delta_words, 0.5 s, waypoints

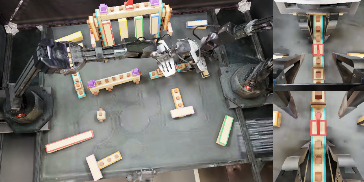R 193 897 423, -48 87 -13, -28 -1 96, 31. L 140 848 407, 49 86 14, 27 0 -96, 63. Camera 910, -1 95 32, 100 1 0

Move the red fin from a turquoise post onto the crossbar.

R right 0 tipaway 0 close 31 L right 12 down 24 away 2 tipaway 0 open 1
